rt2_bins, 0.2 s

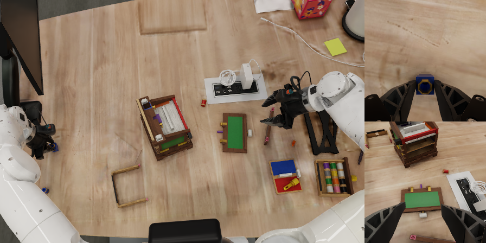R 457 -294 192, 13 63 -77, 98 -21 0, 54. L 452 465 37, 4 -17 -98, -98 -21 0, 25. Camera 16 -1 1169, 40 -2 -91, -7 -100 -1

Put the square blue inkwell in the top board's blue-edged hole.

0 128 128 128 128 128 128 87 129 128 131 128 128 128 255
